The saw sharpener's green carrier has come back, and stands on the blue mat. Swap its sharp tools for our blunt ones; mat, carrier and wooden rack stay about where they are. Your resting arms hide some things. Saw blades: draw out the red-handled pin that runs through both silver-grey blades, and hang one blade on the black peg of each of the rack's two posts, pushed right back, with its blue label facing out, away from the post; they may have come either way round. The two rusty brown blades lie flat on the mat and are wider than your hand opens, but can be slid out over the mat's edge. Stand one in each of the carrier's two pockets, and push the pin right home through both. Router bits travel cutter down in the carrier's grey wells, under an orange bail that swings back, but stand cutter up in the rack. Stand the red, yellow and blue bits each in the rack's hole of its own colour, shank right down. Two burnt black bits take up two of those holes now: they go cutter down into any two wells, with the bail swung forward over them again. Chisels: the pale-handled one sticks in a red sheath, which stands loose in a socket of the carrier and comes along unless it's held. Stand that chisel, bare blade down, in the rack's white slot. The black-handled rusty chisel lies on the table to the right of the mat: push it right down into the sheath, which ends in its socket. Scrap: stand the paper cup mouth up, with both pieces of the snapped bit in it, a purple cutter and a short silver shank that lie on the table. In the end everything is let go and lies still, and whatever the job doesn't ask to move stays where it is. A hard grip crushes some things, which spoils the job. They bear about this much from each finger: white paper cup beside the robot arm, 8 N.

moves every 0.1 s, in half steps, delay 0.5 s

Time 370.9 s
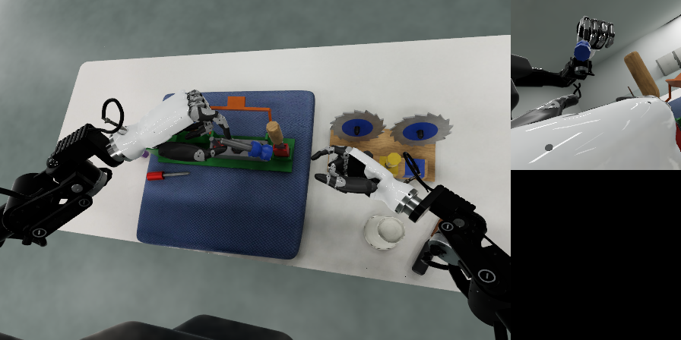C571 R501637288409459510490546588040e570604209 L468608292589532467545448572011e357598246

L518522496501500494493
L516520497
L516520497499498496493
L516518497
L516518497499498496493
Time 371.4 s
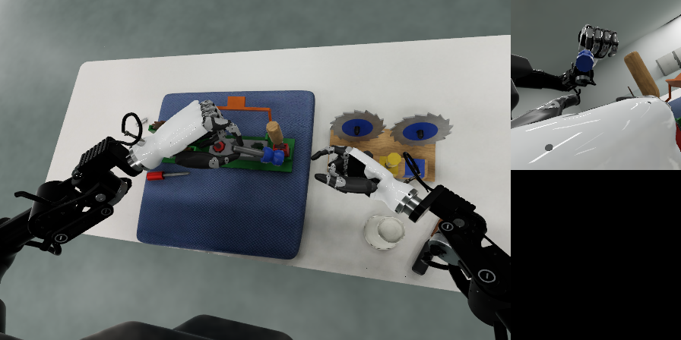C571 R501637288409459510490546588040e570604209 L472614291591528469542446573011e360603245

L512514499
L512514497
L512510497502500498493
L512510497
L510510500
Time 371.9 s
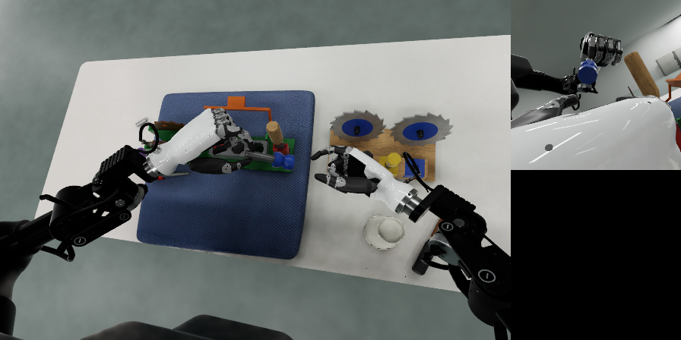C571 R501637288409459510490546588040e570604209 L475620290592525470539444573011e363608245

L508508500499500496493
L508506498
L508508498
L508506498
L506504499
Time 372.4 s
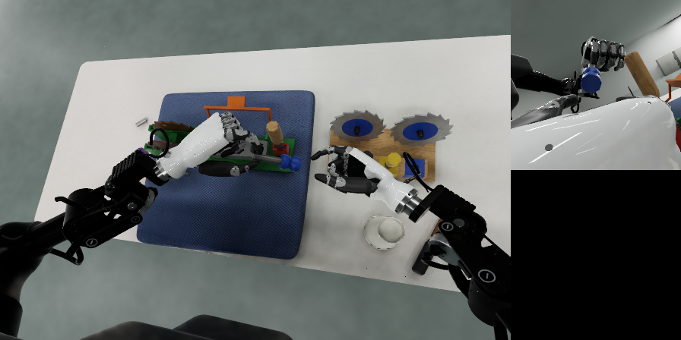C571 R501637288409459510490546588041e570604209 L478623290593524471538443573011e366611245

L506504499
L504504499
L504504499
L506504499502500498493
L506504499
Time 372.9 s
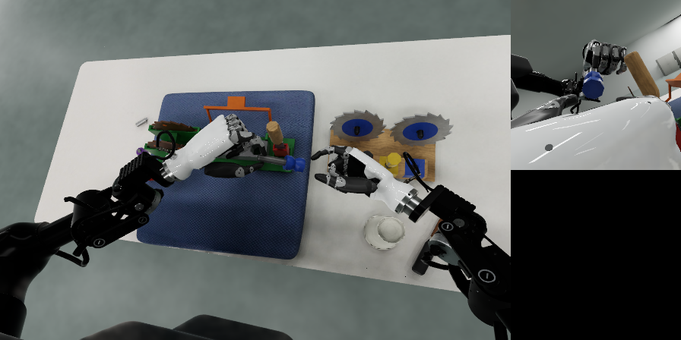C571 R501637288409459510490546588041e570604209 L479625290593522471537443573011e367613245

L508504498
L506504501
L506506499
L506506499
L506502499
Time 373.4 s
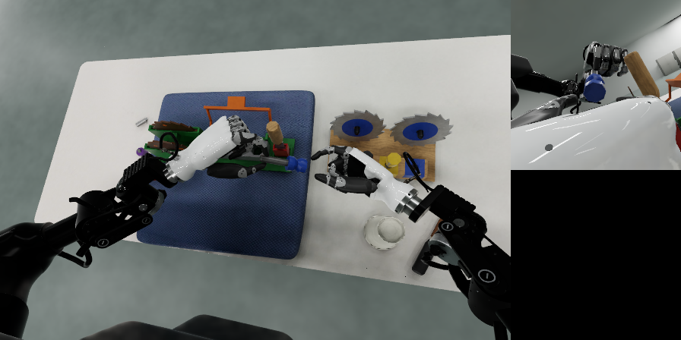C571 R501637288409459510490546588041e570604209 L480626290593522471536442573011e368614245

hold
hold
hold
hold
R490498502500502500500
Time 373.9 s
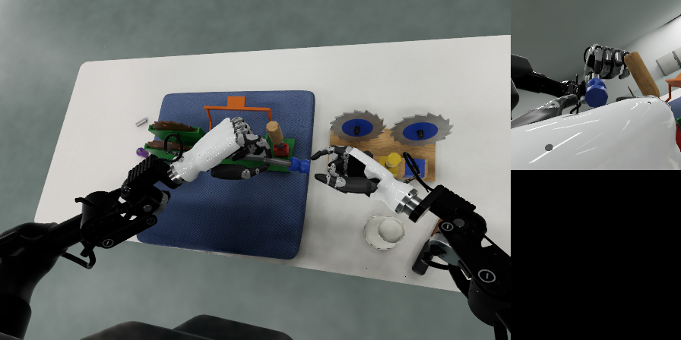C571 R501637288409459510490546588041e570604209 L481628289593522471536442573011e370615245

R480496502500504498500
R477494499
R487496497
R490496500
R488496501
R484494501
R484492501
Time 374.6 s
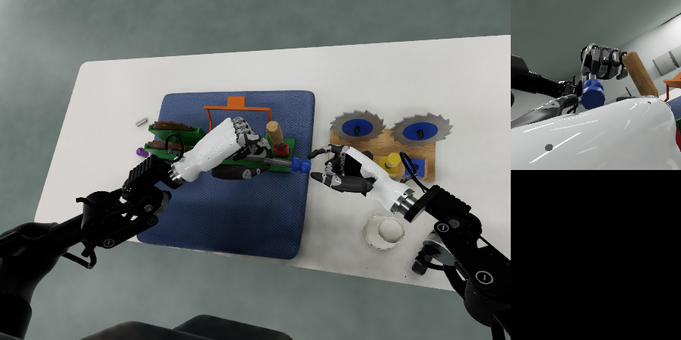C571 R499637288409460512492546588041e570604209 L482628289593522471536442573011e370615246

R484490501
R488492501500500502460
R492494500500500502460
R496496501500500502480
R496496501500500502480
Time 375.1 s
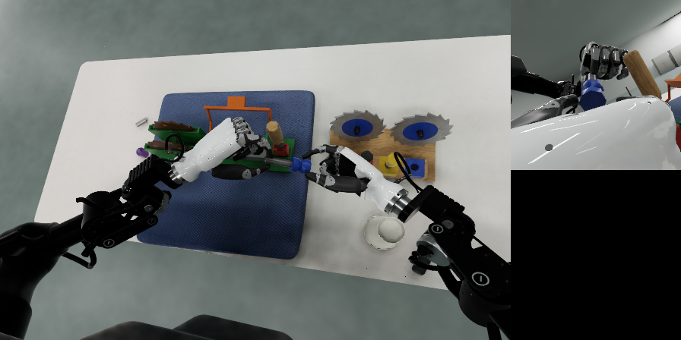C571 R496636288409461512492546588041e570604209 L482628289593522471536442573011e370615246

R496496501500500500480
R496496501
R498496498
R498496498
R498498498
hold
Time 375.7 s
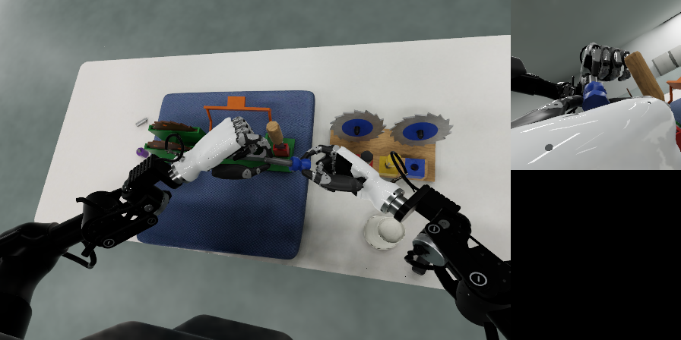C571 R495636288409461513492547588025e570604209 L481628290593522471536442573011e370615246

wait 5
L500500498500500498527
L500500498500500498527
L500502500500498500516
L498502502500498500505
L495502503
L493500504
R509502494 L485498507
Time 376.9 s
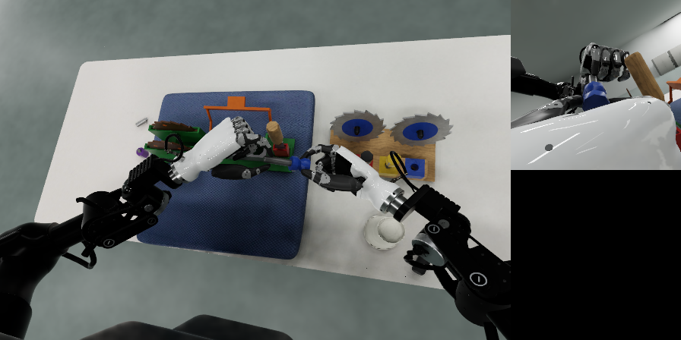C571 R494635288409461513492546588025e570604209 L482628289593521471536442573020e370615245

R515502486502500498490 L479496509
R521504481501498496490 L475498509
R520502479 L477498509
R521502481501498496490 L477498509
R520504479503498493490 L477496509
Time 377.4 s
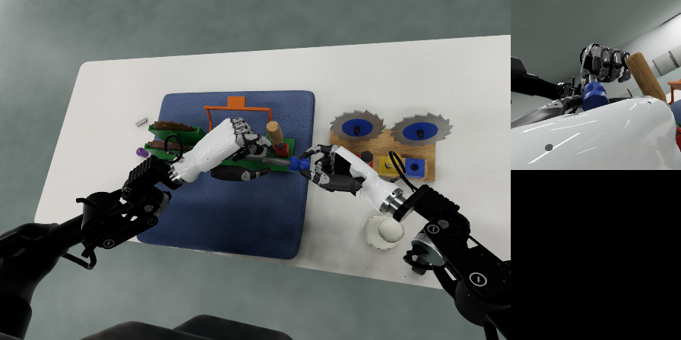C571 R494635288409460512492546588025e570604209 L481627289593521471536442573028e370615245

R521504481503498493490 L482492504486496493500
R521504481501498496490 L487490497472494485500
R521504481501496496490 L490494492466494485500
R520504479503496493490 L490494494466494485500
R523506483503498493490 L492492493468496482500
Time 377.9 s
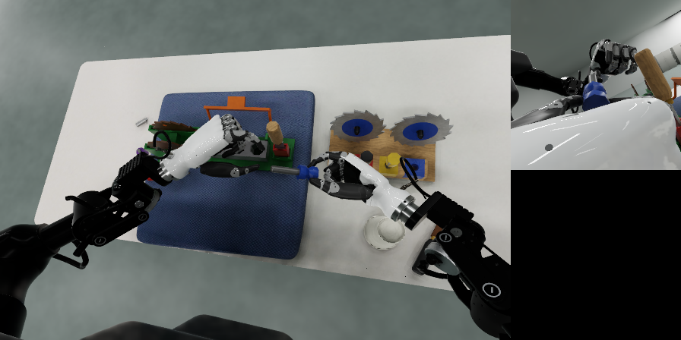C571 R499635284408463510492545589025e573602206 L476626291593521471536442573028e367613244

R522506481503498493490 L491494496466496483500
R522506481502496491490 L493494495466496483500
R522504481502496491490 L492496493466496483500
R521504483502496491490 L492498493466496483500
R521504483504496491490 L493498495466498483500
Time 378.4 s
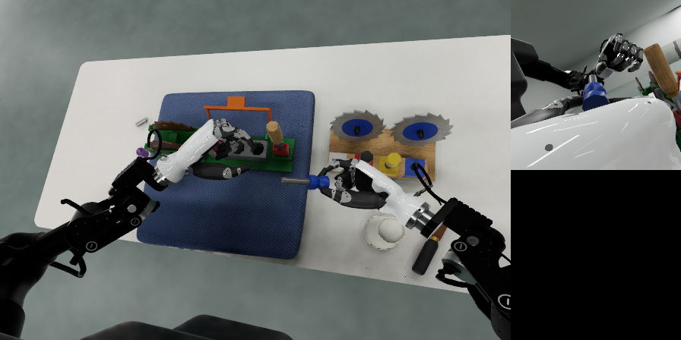C571 R503636279406467506491543590025e575598203 L473623290596500472525458587028e365615240

R523504483504496491490 L495498495468498482505
R523506483504494489490 L495498495468498482505
R523506485503494487490 L495500495466500483505
R526506488505496487490 L493500497468500484500
R517502494505498493490 L496500499481500490500
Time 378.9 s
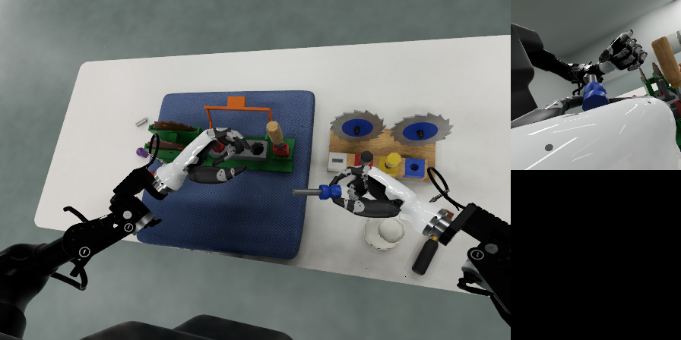C571 R508637275404474502491540591025e577595201 L471621290595476479518485597028e364618235

R515502495503498493490 L498502498482500492500
R517504492504496489490 L496500501477498489500
R519502494504496489490e502498489 L497500497479500488500
R516500497504496491490e500502490 L497502497481500490500
R516506497504496491490 L496502501481500490500
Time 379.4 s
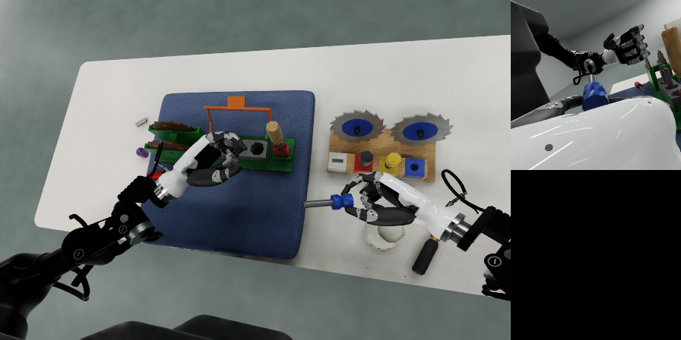C571 R513637271402482496490537592025e579591199 L469620289590457489517510598032e363620231

R516506497504496491490 L498502498481500490500
R516502499503498493490 L498502498484500493500
R514500499503498493490 L498500498486500493505
R512500499505498493490 L498500500488500492505
R512500499505498493490 L500502500489500494500
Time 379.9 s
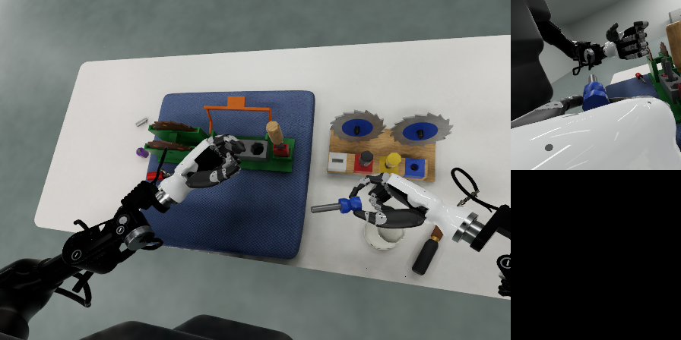C571 R517638270401491492489534593025e579590197 L468620289585447498518525595032e364622229

R513500501503498493490 L498502500489500494500
R511500502503498493490e499504494 L498502500489500494500
R511500502503498493490e498506492 L500502498490500494500
R506504499 L500500498495500497500
R506504499501500496490 L500500500493500497500
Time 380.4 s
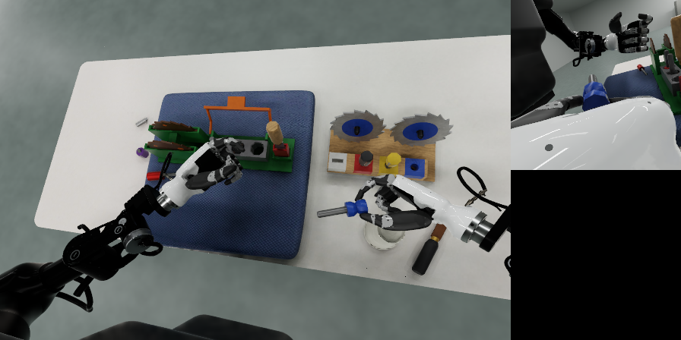C571 R519639269401497488488532594025e580589197 L467620290580441505521536591034e364623227

R508504498503498493490 L498502500491500496500
R510502500503498493490 L498502500490502494500
R511500502503498493490 L498502500490502494500
R511500502503498493490 L498504502489500496500
R511500502505498493490e499506496 L498504500489500496500
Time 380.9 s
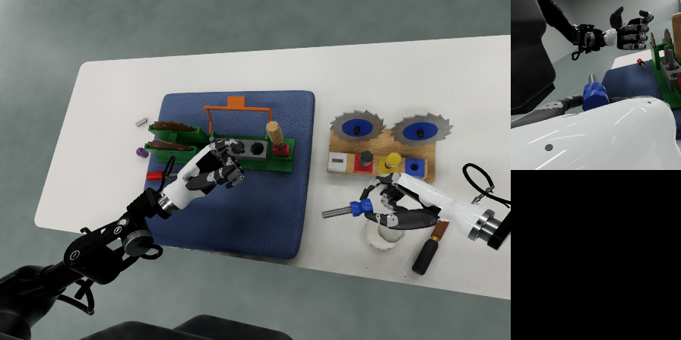C571 R521639269401502486488531594025e580589196 L467620290577438510523542588034e364624226

R509500502503498495490e499508494 L498500500491500496500
R504502499
hold
hold
hold
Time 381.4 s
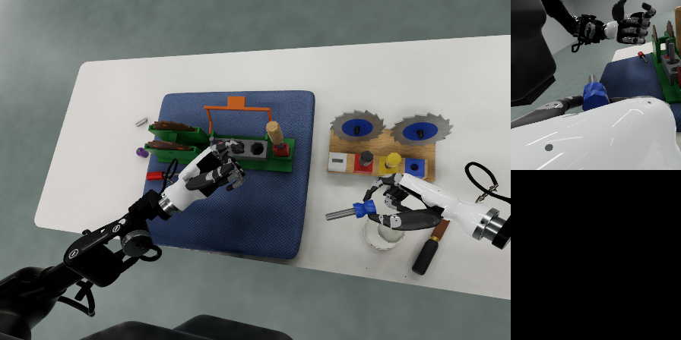C571 R523639269402508484487529595025e580588196 L467620290574435515526549583034e364624225

R513504501504496489490 L498502500486500491500
R523506503510492479490 L496502501473502481500
R528502508511492477490 L498504498469502480505
R527502511512492479490 L496504501467502480505
R525502513511490477490 L496502501467502479500
R523502513511492477490 L497502503469502480500
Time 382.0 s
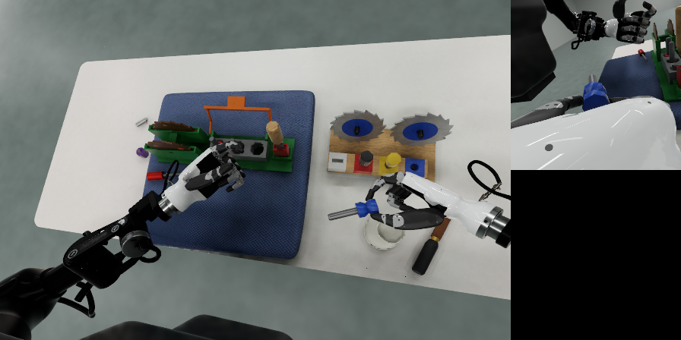C571 R524640269402512482486528595025e580588196 L466620290571433520528553580034e364624224

R523502513511492477490 L497504503469502480500
R523504513511492477490 L497504503469500478500
R522502516512492479490 L497504503469500478505
R521504514509492478490 L497504503469502478505
R520504516509492478490 L497506505469502478500
